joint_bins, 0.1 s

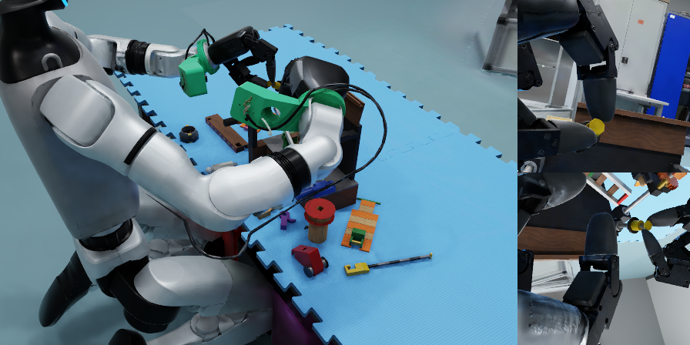R joints -37 -48 26 25 -5 -46 13, 318 -94 225, 5 58 -82, 36 75 55, 20, tips 7 72 125, 4 101 118, -42 46 51. L joints -36 42 -48 -1 19 4 29, 355 10 214, 41 -66 -63, -44 46 -77, 9, tips -3 -82 125, -4 -98 121, -46 -48 60. Camera -94 -681 655, 41 67 -62, 85 -53 0

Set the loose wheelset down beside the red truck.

129 128 128 128 129 127 128 73 128 128 128 128 128 128 128 128 128 127 127 125 125 137 125 124 0 128 128 128 128 128 128 128 128 128
